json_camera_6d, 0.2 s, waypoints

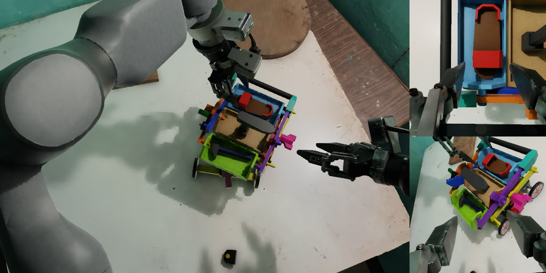R 198 24 698, -64 -18 74, 77 -20 61, 60. L 81 -93 839, 37 48 79, -45 84 -30, 53. Camera 922, 0 -33 -94
{"right": {"position": [0.198, 0.024, 0.698], "rotation": [-0.037, -0.963, -0.267, 0.766, -0.199, 0.612], "gripper": 0.060}, "left": {"position": [0.081, -0.093, 0.839], "rotation": [0.811, 0.246, -0.530, -0.450, 0.842, -0.297], "gripper": 0.053}}

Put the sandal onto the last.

{"right": {"position": [0.198, 0.024, 0.697], "rotation": [-0.038, -0.963, -0.266, 0.766, -0.199, 0.611], "gripper": 0.060}, "left": {"position": [0.083, -0.090, 0.846], "rotation": [0.813, 0.244, -0.529, -0.448, 0.842, -0.299], "gripper": 0.051}}
